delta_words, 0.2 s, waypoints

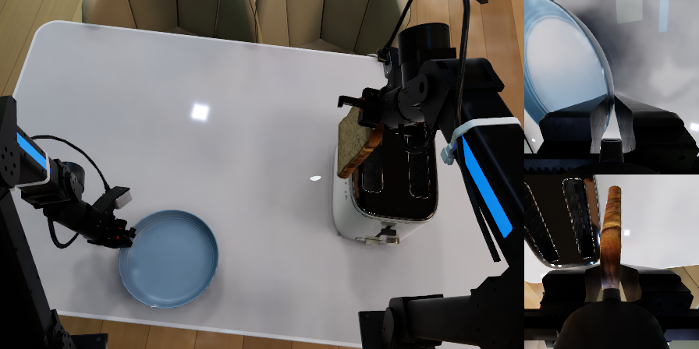R 222 604 367, -9 92 38, -98 -14 11, 19. L -245 892 214, 45 88 -15, -84 47 25, 7. Camera 940, 5 92 39, 100 -5 0

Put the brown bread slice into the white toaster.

R right 31 down 1 away 5 tipnear 1 tipright 8 close 19 L right 1 down 14 near 2 tipaway 0 close 7
